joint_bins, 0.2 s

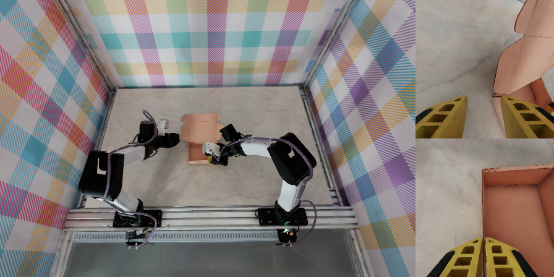R joints 36 104 53 -11 -35 -47, 257 -4 38, -3 69 -73, 100 3 -1, 1. L joints -10 90 37 10 27 -15, 362 166 75, 56 -55 -62, -28 -83 49, 38. Camera -162 0 963, 50 0 -86, -1 -100 -1

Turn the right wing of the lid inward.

128 128 128 128 128 128 0 126 144 135 141 138 125 107
